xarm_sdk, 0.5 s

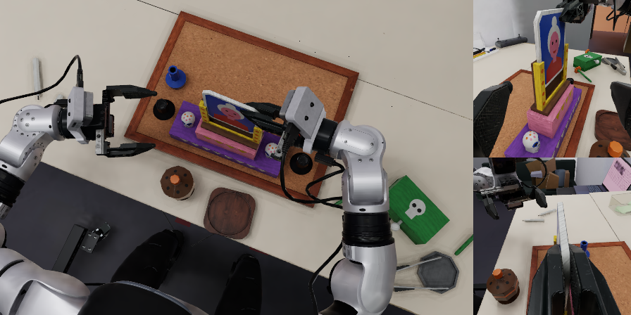R 351 17 233, 2 98 -18, 100 -2 -1, 6. L 291 160 196, 42 -91 0, -91 -42 1, 80. Camera 147 -46 849, 21 8 -97, 37 -93 0
right.set_servo_cartesian([350.8, 16.8, 233.4, -175.9, -79.6, 84.6])
right.set_gripper_position(57)
left.set_servo_cartesian([290.7, 160.4, 196.3, 110.3, -89.3, 4.6])
left.set_gripper_position(836)

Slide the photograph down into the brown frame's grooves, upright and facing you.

right.set_servo_cartesian([350.9, 17.7, 210.4, -178.5, -79.7, 87.5])
right.set_gripper_position(0)
left.set_servo_cartesian([290.8, 160.2, 196.4, 112.4, -89.3, 2.6])
left.set_gripper_position(849)
